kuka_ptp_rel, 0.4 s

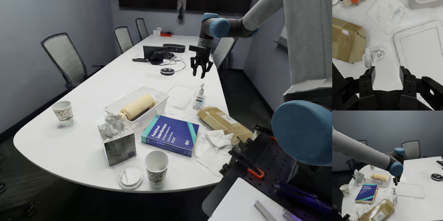R joints -217 -52 88 -123 -86 -131, 618 -281 219, -1 9 -100, 100 6 0, 44. Camera 143 480 548, 57 -60 -56, -70 -71 4

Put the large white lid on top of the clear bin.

PTP_REL {A1 0.21, A2 8.75, A3 -12.75, A4 9.69, A5 6.15, A6 -0.54}
GRIP(44.0)
